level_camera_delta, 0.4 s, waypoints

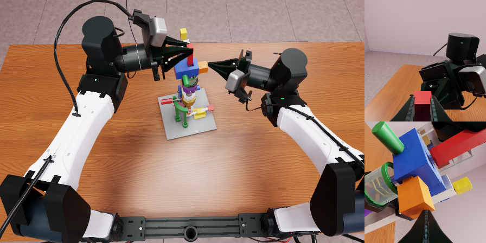R 83 468 352, -95 -2 30, 16 -87 46, 0. L 13 393 338, 98 0 21, 21 0 -98, 13. Camera 795, 1 93 38, 100 -1 0

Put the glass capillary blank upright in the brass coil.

R495503493499497500500 L503501499499501500487
